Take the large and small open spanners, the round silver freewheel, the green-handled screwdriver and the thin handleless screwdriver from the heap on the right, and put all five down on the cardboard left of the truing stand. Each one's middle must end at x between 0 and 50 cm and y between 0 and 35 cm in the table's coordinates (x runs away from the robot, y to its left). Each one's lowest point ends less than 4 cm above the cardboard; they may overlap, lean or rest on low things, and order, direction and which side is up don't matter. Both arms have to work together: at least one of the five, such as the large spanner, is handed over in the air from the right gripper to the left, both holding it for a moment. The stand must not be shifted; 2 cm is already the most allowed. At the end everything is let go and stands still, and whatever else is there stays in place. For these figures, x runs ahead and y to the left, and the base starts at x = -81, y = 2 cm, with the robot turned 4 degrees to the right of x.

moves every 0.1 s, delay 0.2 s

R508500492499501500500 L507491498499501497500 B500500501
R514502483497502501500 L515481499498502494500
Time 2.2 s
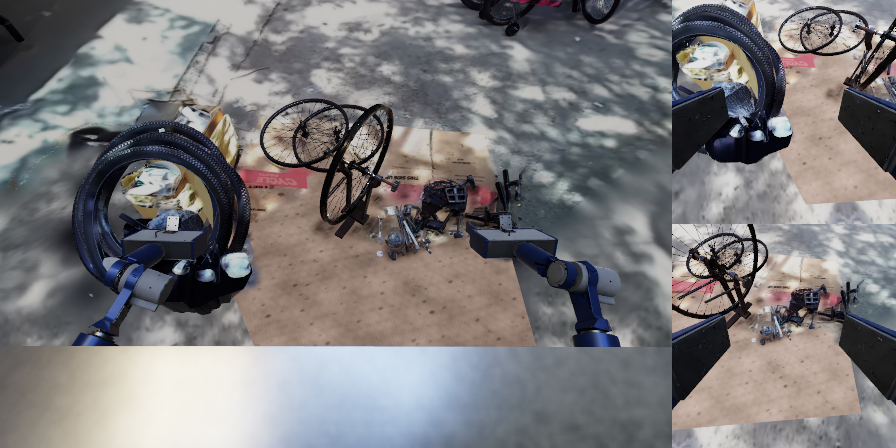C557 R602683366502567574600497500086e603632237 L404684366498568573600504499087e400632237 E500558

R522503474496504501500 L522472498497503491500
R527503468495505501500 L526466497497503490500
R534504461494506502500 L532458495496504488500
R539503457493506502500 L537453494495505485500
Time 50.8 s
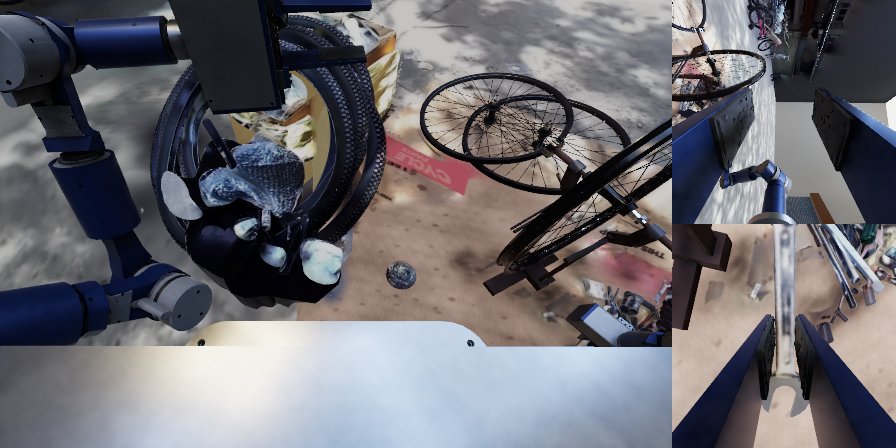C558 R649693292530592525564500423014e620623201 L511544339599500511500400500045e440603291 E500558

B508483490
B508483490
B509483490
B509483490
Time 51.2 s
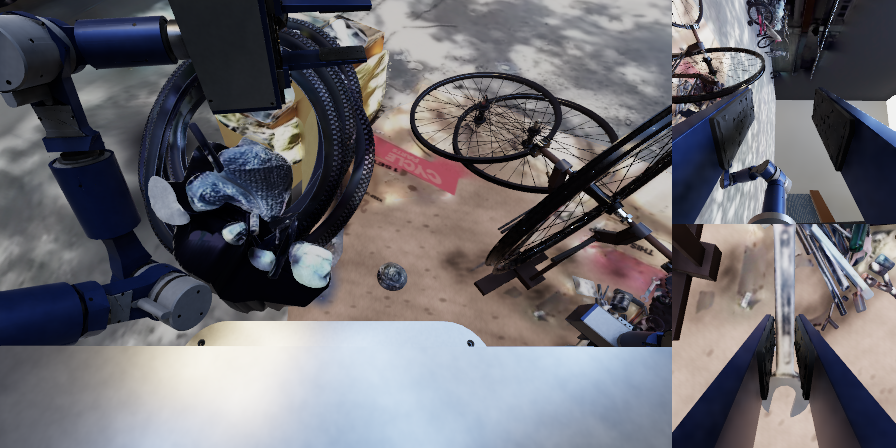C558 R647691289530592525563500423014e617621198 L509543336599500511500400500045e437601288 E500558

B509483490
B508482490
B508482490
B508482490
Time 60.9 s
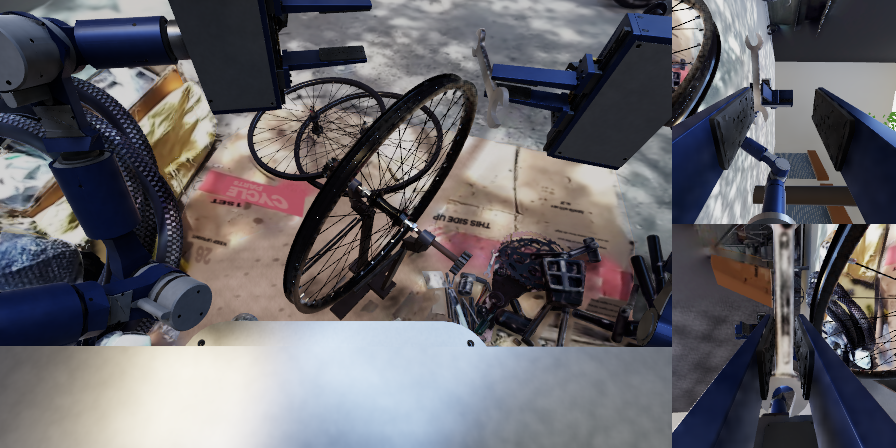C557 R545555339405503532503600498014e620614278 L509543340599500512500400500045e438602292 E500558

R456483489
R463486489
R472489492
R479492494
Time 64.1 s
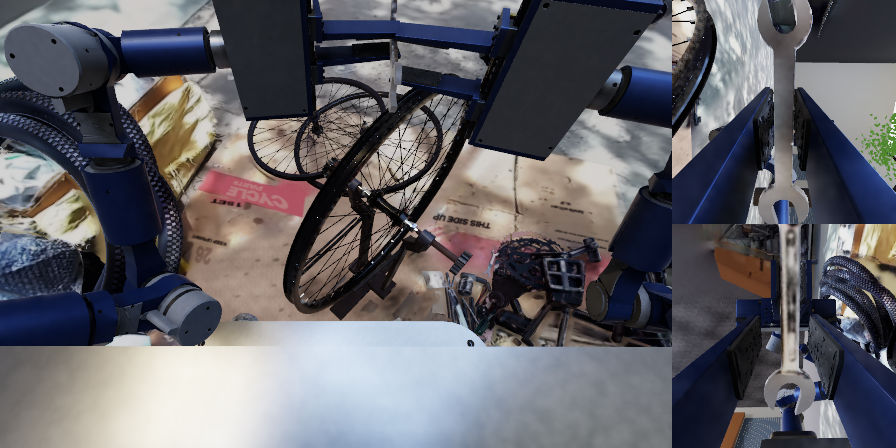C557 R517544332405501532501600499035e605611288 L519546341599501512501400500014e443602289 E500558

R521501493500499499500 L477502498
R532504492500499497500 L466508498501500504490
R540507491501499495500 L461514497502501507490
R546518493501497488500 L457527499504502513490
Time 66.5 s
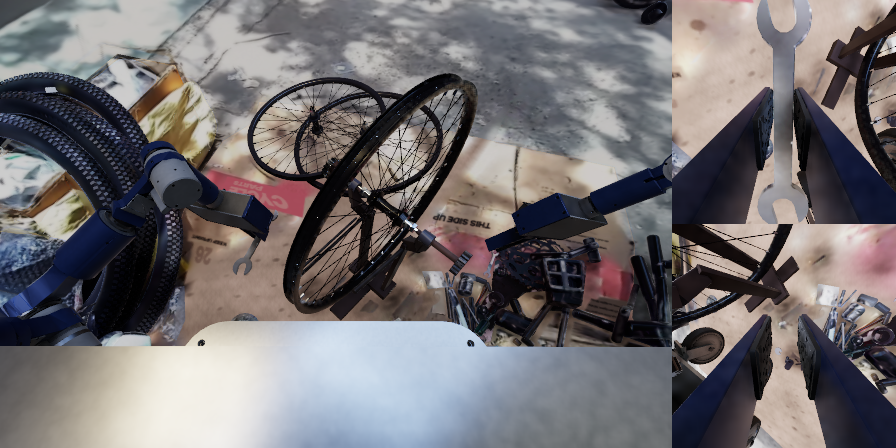C557 R586651334450586507585548521019e643608264 L458661346527595515591479465014e395614284 E500558

R512563487501494480500 L496565501502502508490
R510563488501494481500 L497565501502502507490
R509562490501494483500 L498564501502501505490e520509490
R507557491500496488500 L498558500501500504490e521507493
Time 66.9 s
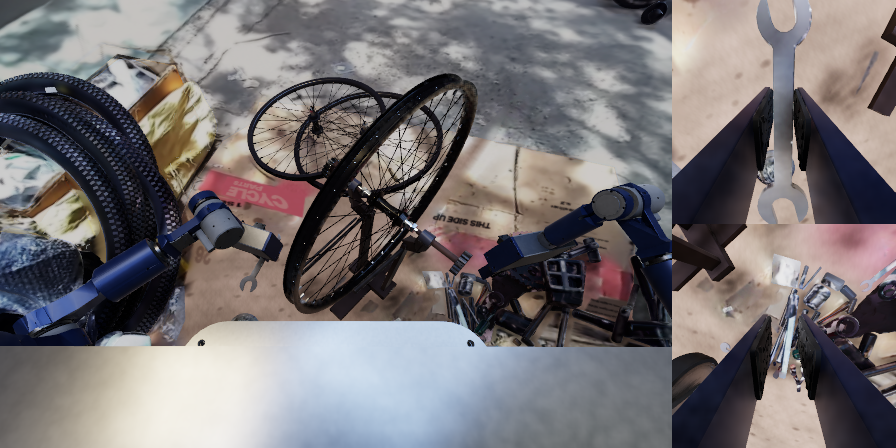C557 R593681329480598505594518530019e639612261 L455693347513598517593494463014e399619279 E500558

R504552493500497491500 L500552499
R502544496500498494500 L500544500
R500537497500498497500 L500535500
R500527499 L500525500
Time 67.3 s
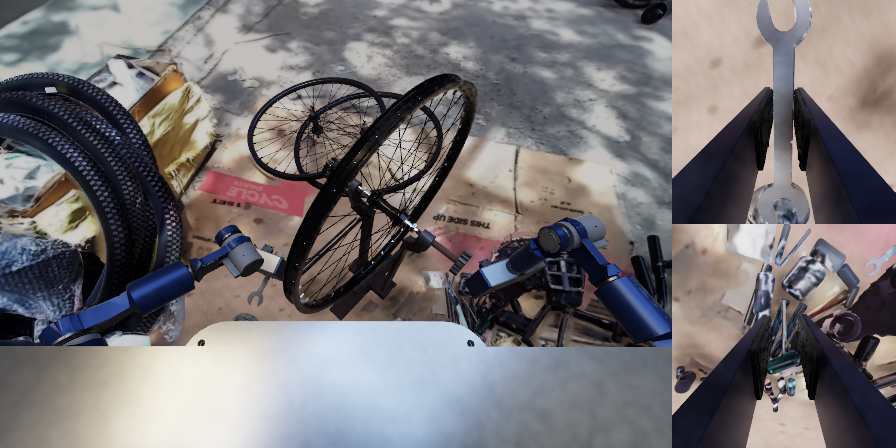C557 R596705326497600505594502535019e631617259 L454717346508598518593499463014e407621276 E500558

R499520499 L501517500
R500510500 L501509501500501500514
R500503499 L501502501500501500511
hold
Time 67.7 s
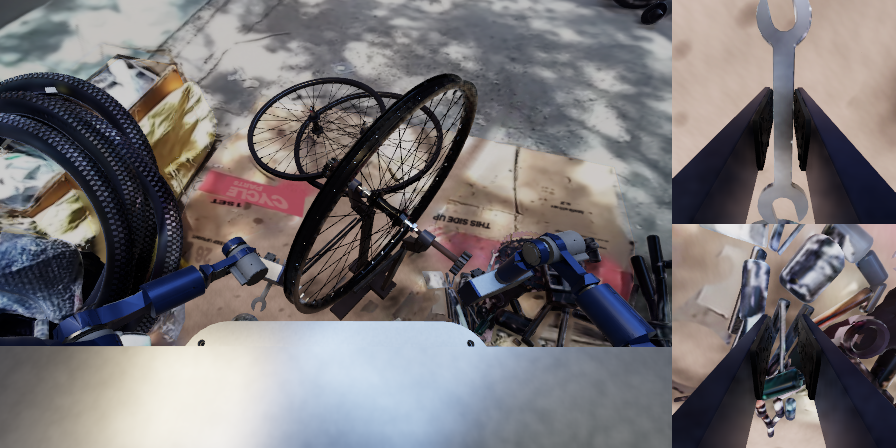C557 R596715326498600505593500536019e627620259 L454727346508598518593499463018e411621278 E500558

hold
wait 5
L500493500
L500486500
L500478500
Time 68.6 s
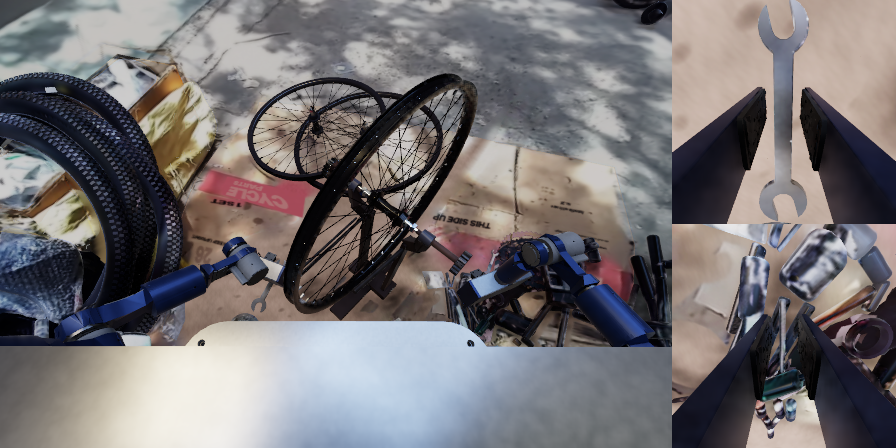C557 R596716325498600504593500536019e627620259 L455726347508598518592499462025e411621278 E500558

L498473500
L499474499
L499477499
L499488499
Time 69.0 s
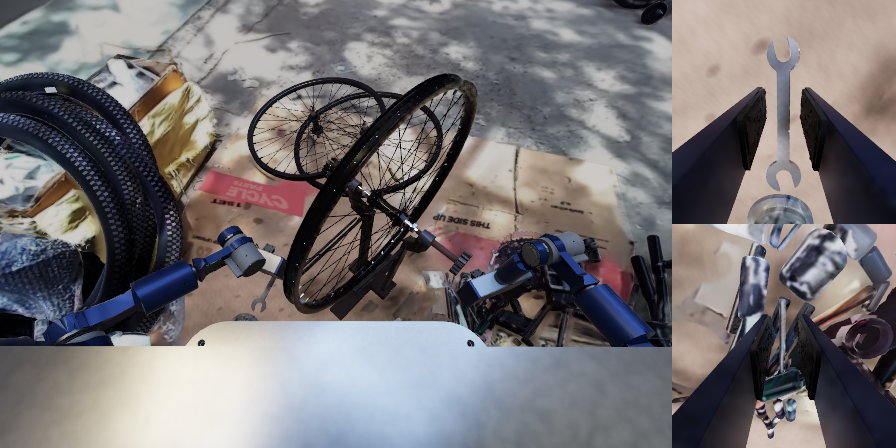C557 R596716325498600504593500536019e627620259 L455717348509598519592499462025e408621277 E500558

L499498500e503502497
Le504502497
hold
hold
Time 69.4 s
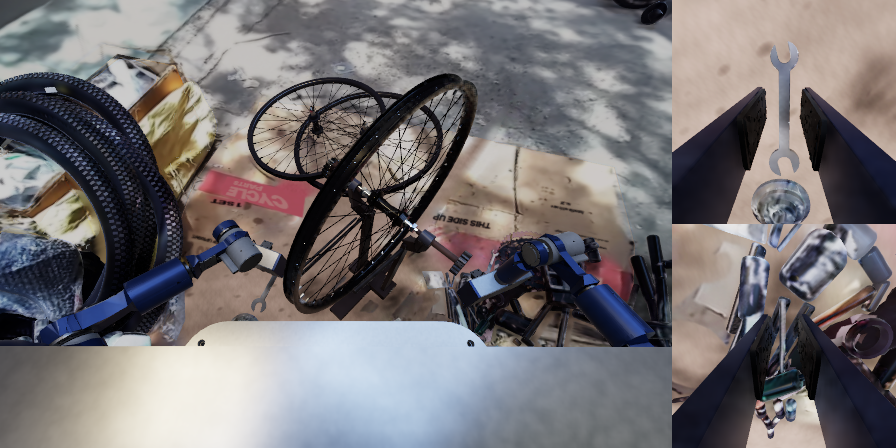C557 R596716325498600504593500536019e627620259 L454712347509598519592499462025e406622276 E500558

hold
R500502500
R500504500
R499505500
R499506500
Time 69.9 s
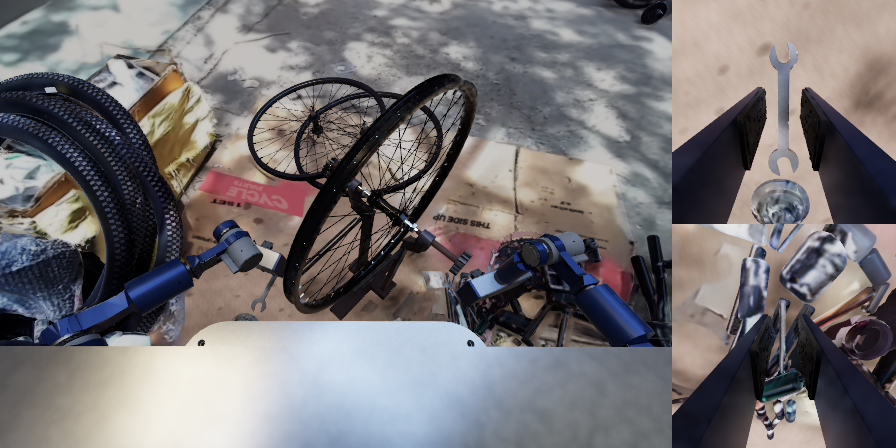C557 R596716326498600505593500536019e627620259 L454712347509598519592499462025e406622276 E500558

R499506499
R500505499
R500504500
R500505500
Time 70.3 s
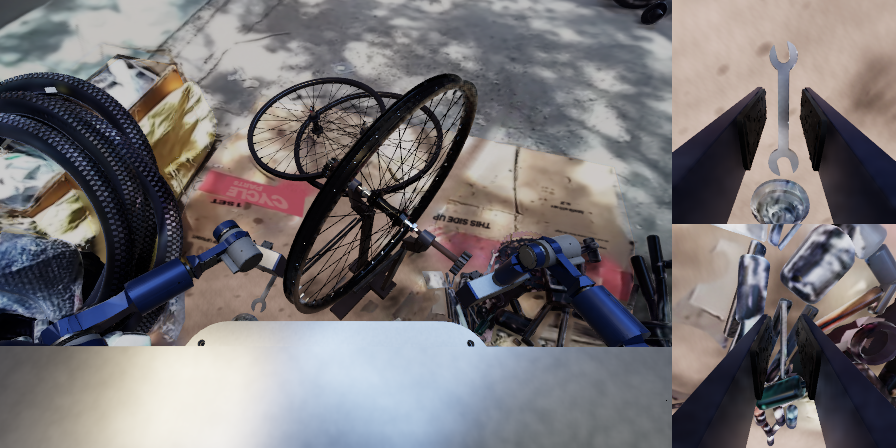C557 R596718325498600505593500536019e625620259 L454712347509598519592499462025e406622276 E500558

R499505500
R499505499
R500505499
R500505500
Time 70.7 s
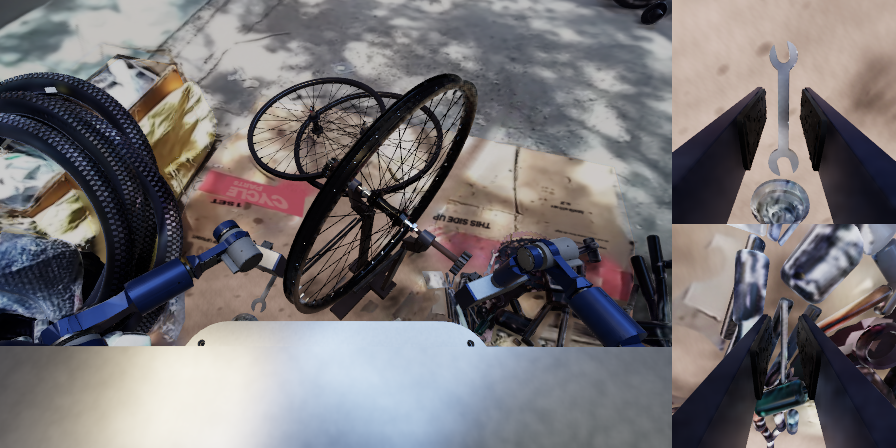C557 R596720325498600505593500536019e625621259 L454712347509598519592499462025e406622276 E500558

R500505500
R500504500
R500504500
R500505500
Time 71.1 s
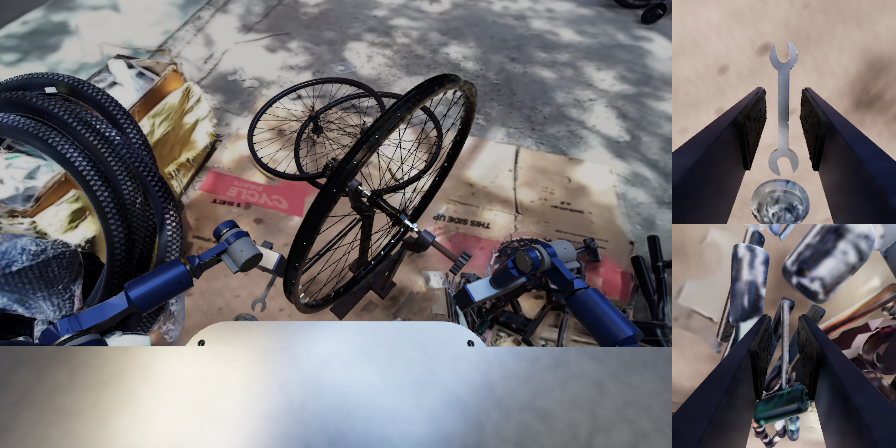C557 R596722325498600505593500536019e624621259 L454712347509598519592499462025e406622276 E500558

R500504500
R500503500
R500502500
R500502500
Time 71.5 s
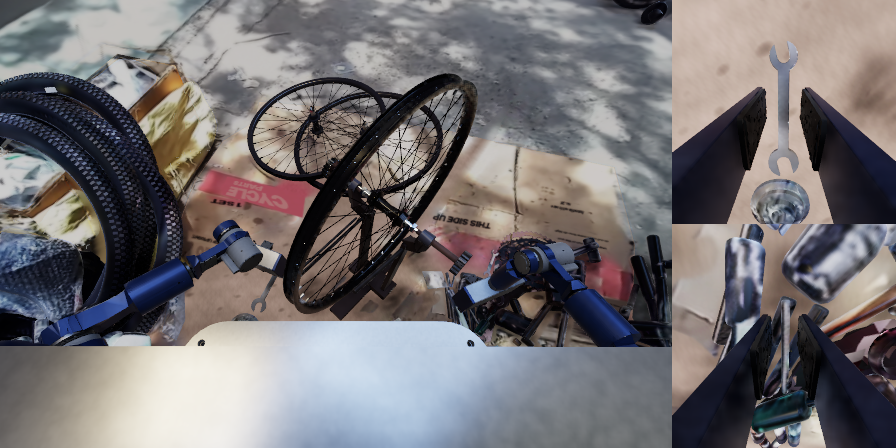C557 R596724325498600504593500536019e623621259 L454712347509598519592499462025e406622276 E500558

R500502500
R500502500
R500500500
hold
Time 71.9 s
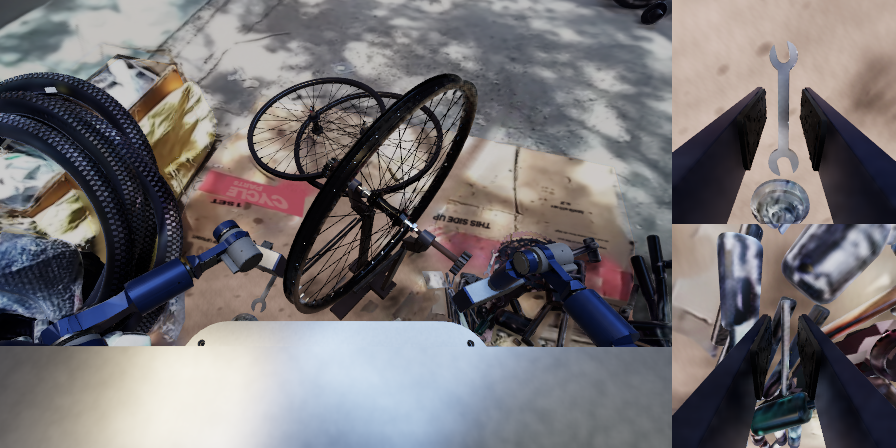C557 R596724325498600504593500536019e623621259 L454712347509598519592499462025e406622276 E500558

hold
hold
R500501500500500500481
R500501500500500500481
R500500499500500500495
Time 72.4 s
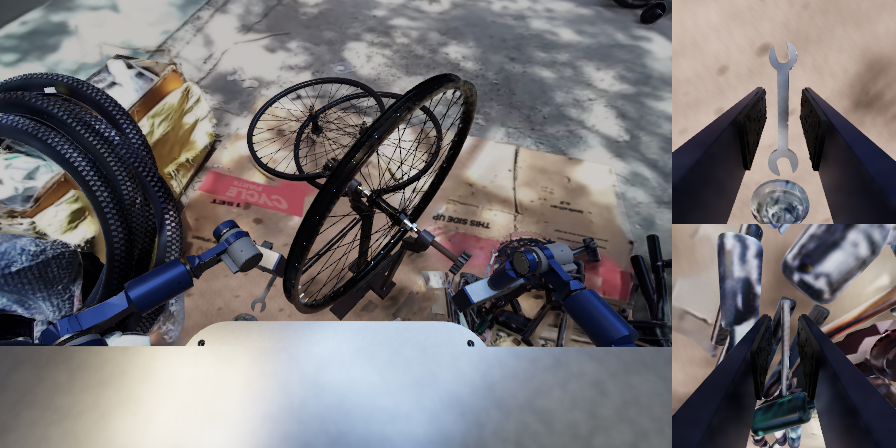C557 R596724325498600505593500536012e623621259 L454712347509598519592499462025e406622276 E500558

hold
hold
hold
hold
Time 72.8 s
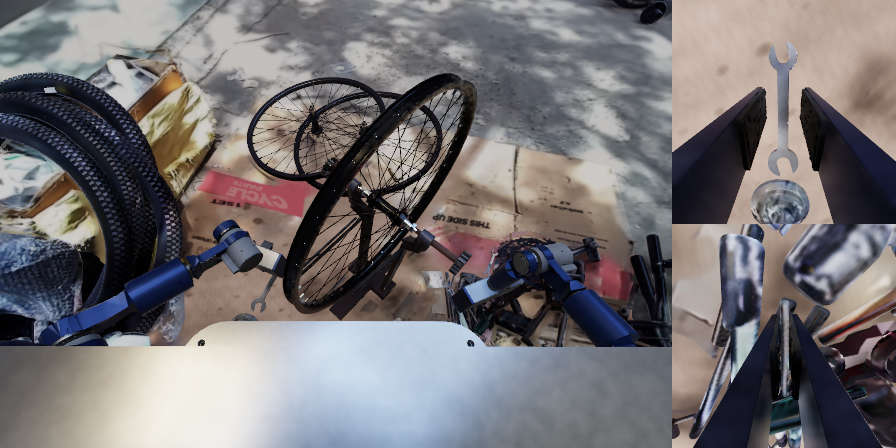C557 R595724325498600505593500536005e623621259 L454712347509598519592499462025e406622276 E500558

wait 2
R499494503 L500492499
R498488505 L500483499
R498480504 L501475500
R500474502 L500471500500499499500
R501465501500500501496 L501465499499499497500
R500459501 L502460498499499496500
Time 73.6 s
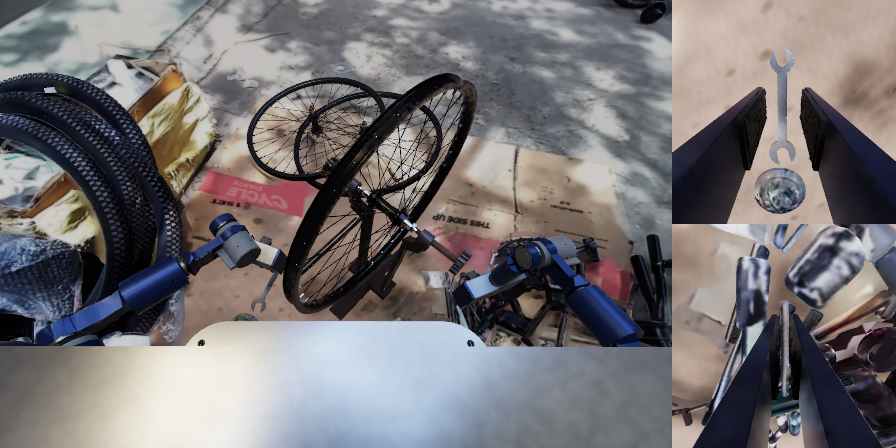C557 R595718326498600505593500536005e625620260 L455704347509598519592499462025e404622276 E500558

R499452503499501507496 L503454499499499495500
R497445505498503513496 L503450498498499494500
R497439507497505519496 L503448499498499493508
R495435508497505524496 L504448499498499493508
